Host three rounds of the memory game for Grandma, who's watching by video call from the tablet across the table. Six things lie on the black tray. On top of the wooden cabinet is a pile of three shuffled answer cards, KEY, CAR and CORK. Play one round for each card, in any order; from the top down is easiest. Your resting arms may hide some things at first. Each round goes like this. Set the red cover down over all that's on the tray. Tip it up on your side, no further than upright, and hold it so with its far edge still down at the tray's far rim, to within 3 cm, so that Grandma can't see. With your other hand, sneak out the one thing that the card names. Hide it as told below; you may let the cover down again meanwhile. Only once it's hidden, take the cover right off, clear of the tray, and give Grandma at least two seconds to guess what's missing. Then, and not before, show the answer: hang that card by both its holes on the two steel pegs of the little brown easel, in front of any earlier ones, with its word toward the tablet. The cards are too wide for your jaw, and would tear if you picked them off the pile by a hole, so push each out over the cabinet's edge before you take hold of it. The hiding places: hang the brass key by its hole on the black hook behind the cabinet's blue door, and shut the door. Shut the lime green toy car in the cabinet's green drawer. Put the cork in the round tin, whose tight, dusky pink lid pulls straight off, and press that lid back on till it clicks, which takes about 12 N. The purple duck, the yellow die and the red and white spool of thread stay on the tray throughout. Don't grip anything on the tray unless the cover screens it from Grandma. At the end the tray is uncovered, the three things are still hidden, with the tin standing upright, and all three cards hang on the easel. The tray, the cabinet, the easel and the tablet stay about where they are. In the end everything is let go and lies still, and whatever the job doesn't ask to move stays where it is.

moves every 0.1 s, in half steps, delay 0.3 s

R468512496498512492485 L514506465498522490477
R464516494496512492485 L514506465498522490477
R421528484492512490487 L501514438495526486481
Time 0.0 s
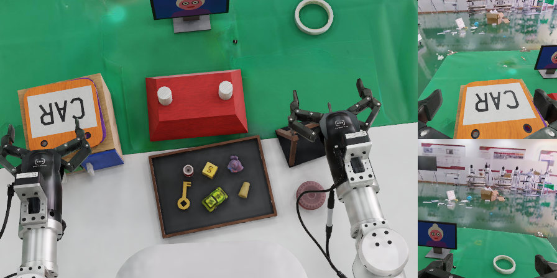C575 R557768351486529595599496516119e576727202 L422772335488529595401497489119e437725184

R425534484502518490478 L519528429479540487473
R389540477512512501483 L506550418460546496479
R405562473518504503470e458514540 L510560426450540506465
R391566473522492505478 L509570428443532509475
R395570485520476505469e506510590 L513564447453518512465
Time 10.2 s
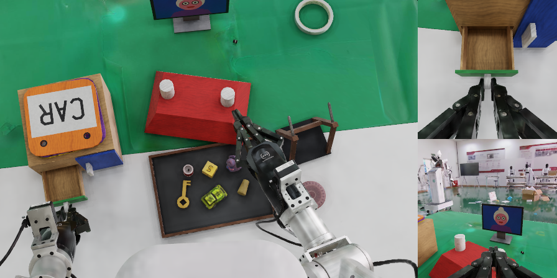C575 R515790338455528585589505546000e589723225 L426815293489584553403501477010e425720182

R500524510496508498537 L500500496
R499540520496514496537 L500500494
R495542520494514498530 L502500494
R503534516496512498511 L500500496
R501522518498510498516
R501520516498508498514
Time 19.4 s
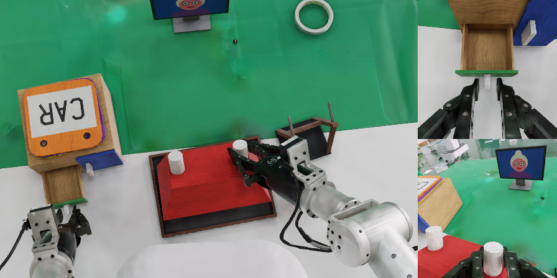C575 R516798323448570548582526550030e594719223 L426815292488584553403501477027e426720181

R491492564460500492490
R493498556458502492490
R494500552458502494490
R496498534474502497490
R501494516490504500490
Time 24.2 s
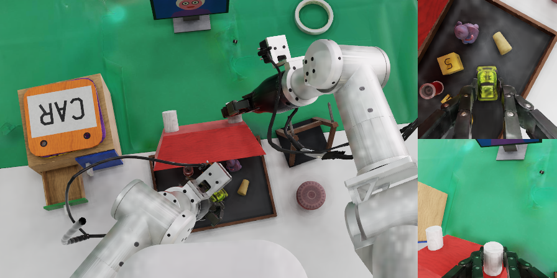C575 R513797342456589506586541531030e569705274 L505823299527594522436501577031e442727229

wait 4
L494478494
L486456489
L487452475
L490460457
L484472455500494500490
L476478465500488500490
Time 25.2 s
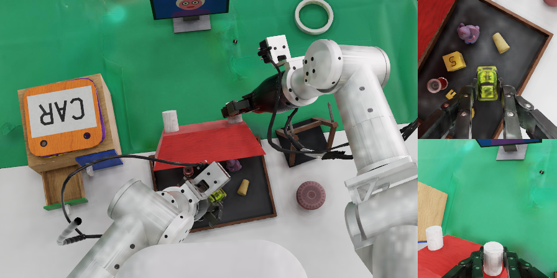C575 R513797342456589506586541531030e569705274 L504818298527594522436501577031e440727228

L441474475498472500490
L409468482496460502490
L388468493498458502490
L390470501500462500490
L386474507500462500490
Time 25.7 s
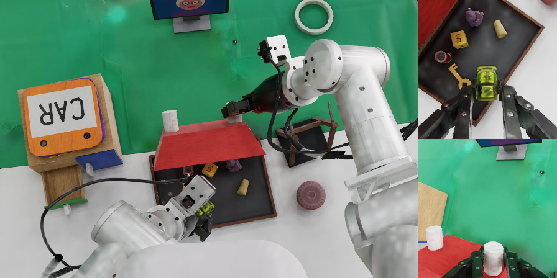C575 R513797342456589506586541531030e569705274 L495810290523594525425501566031e433728219

L387476511498464502490
L387478517500464502490
L387480523502464500490
L385486523500464500490
L383488526500462500490
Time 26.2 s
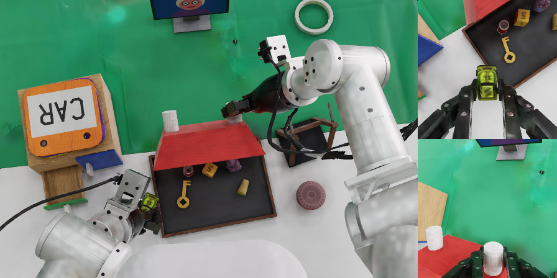C575 R513797342456589506586541531030e569705274 L468803292513595530407501537031e424725211

L385496529502460502490
L384500533504458502490
L390516533504454500490e492496506
L392526533504450502490e503502514
L437518519502470502490
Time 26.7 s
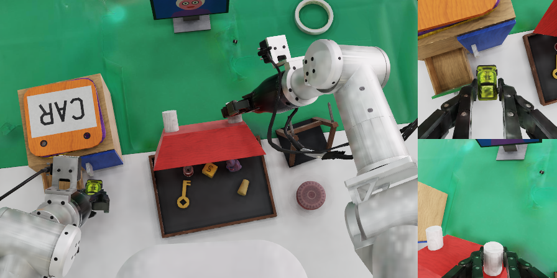C575 R513797342456589506586541531030e569705274 L440800300502594534400501503031e418722209

L486504507500492498490
L502498504
L498498504
hold
hold
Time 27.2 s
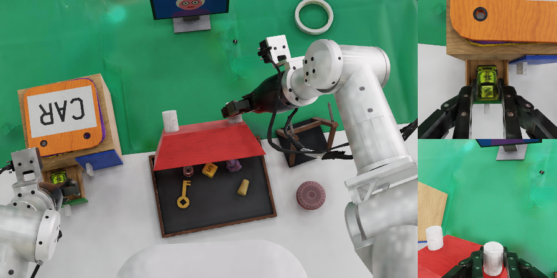C575 R513797342456589506586541531030e569705274 L424804305493593535402501478031e418722210

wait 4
L500516500
L498532502
L500546496
L504552492
L504542492
L504530492
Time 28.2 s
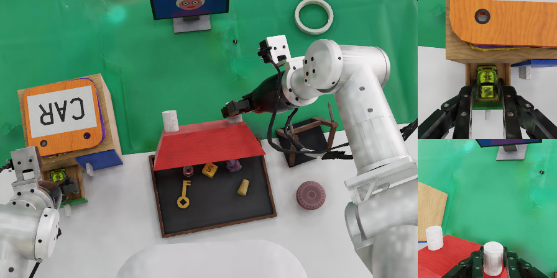C575 R513797342456589506586541531030e569705274 L423807306493593536402501478031e419722210

L502514496498500502514
L504508494498500502507
L506502498500500500505
L504500500
L504502498
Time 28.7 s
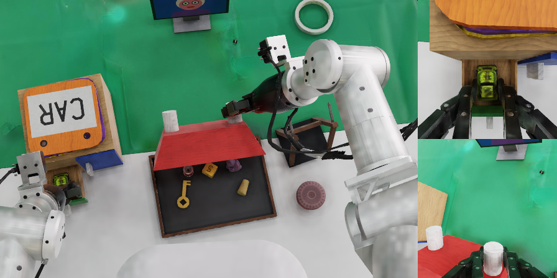C575 R513797342456589506586541531030e569705274 L422814305492593535403500478035e421723210

L504502498
L504502498
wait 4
L500474500
L500448498
L498452492
L501472486504500500500
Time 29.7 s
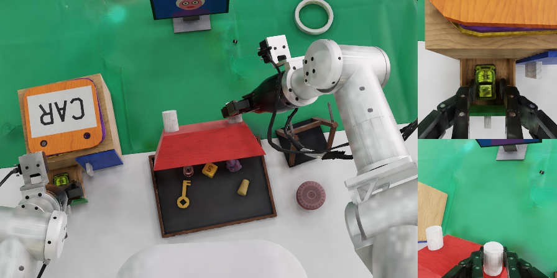C575 R513797342456589506586541531030e569705274 L423814305492594535403500478038e421723209

L509494446506500500500
L514500421510500502500
L512514424506500502504
L510518448504502500500
L499530482
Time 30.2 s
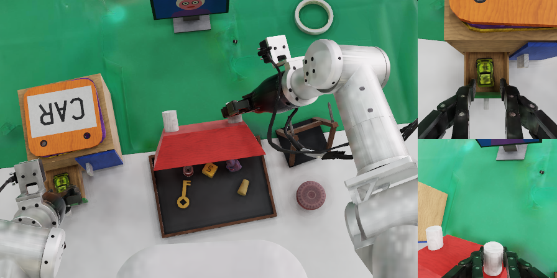C575 R513797342456589506586541531030e569705274 L425806299492592539403501477038e419722202

L496544496
L496530502e518510505
L500510502e512508503
L498498504
L496500502
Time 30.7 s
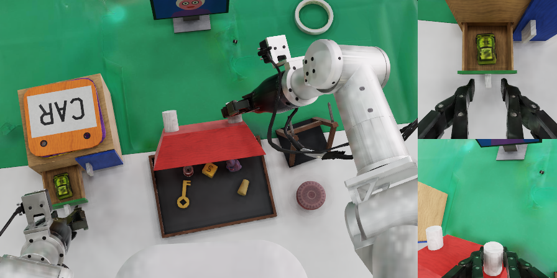C575 R513797342456589506586541531030e569705274 L426813291492591541402501478041e421721190

L496500502
L496500502
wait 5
L495498526
L490498552
L487496567
L489498568
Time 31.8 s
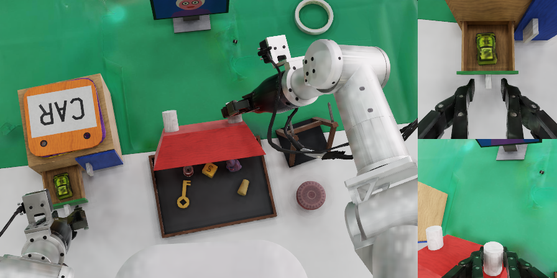C575 R513797342456589506586541531030e569705274 L426814292492591541402501478041e422722192

L489498564
L491498562
L494500544
L499500526
L502500510
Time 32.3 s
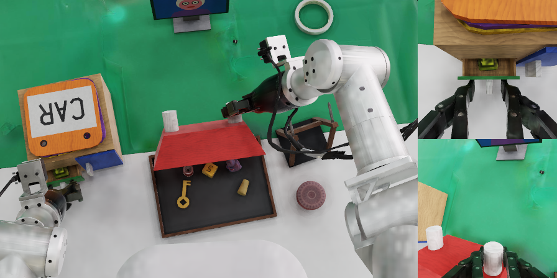C575 R513797342456589506586541531030e569705274 L422813307492591541402501478041e422724204

L504500504e512506505
L506500500e512506501
L506500500
L504500500
L504500500
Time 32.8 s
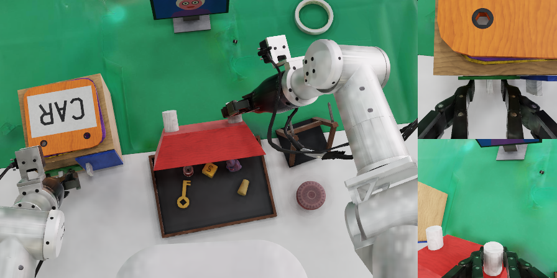C575 R513797342456589506586541531030e569705274 L421813311492591541402501478041e422724210

hold
hold
hold
hold
hold
Re519480511
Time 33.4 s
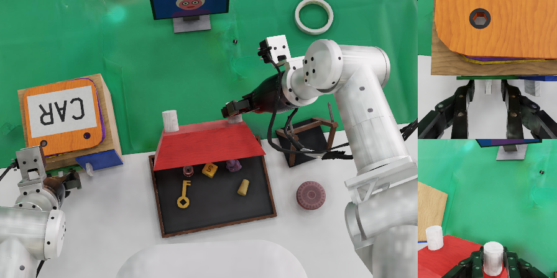C575 R513797342456589506586541531030e569704274 L422813312492591541402501478041e423724209

Re537458520
R516506503500498494490e539444528
R516506501500498494490e531442527
R525504515502502494490
R531498527504506496490
R519492527504508500490
R509492520504506500490
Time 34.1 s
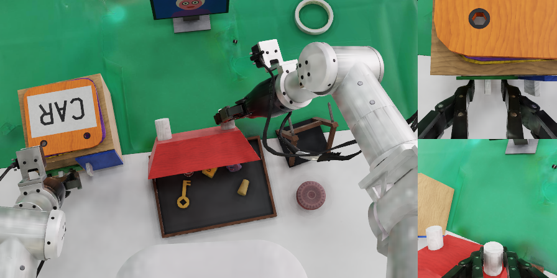C575 R510797339455589503585542533030e574698277 L422813312492591541402501478041e423725209

R506498508
R502502498
R504504498
hold
hold
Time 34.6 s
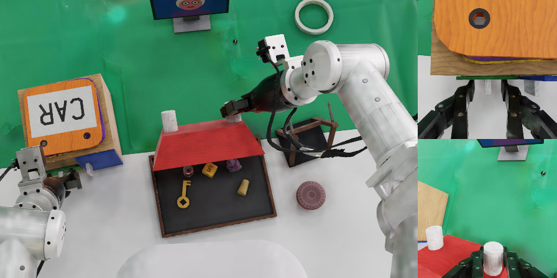C575 R513796342456589506586540531030e576696278 L422813312492591541402501478041e423725209

hold
hold
hold
hold
R500478496512502501490 L503476486
